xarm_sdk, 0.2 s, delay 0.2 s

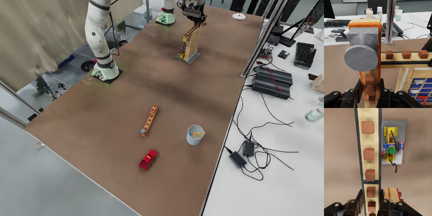R 500 47 281, 3 28 -96, -100 9 0, 31. L 465 167 255, 85 -11 -52, -12 -99 1, 31. Camera 850 -1135 850, -29 50 -82, 87 49 -1
right.set_servo_cartesian([499.7, 47.2, 281.1, -179.9, 16.2, -95.3])
right.set_gripper_position(303)
left.set_servo_cartesian([464.6, 166.9, 255.0, 179.2, -58.5, -6.5])
left.set_gripper_position(305)

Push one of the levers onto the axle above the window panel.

right.set_servo_cartesian([495.3, 47.0, 272.1, -180.7, 15.8, -94.5])
right.set_gripper_position(3)
left.set_servo_cartesian([470.7, 166.1, 253.8, 179.4, -58.6, -6.6])
left.set_gripper_position(0)
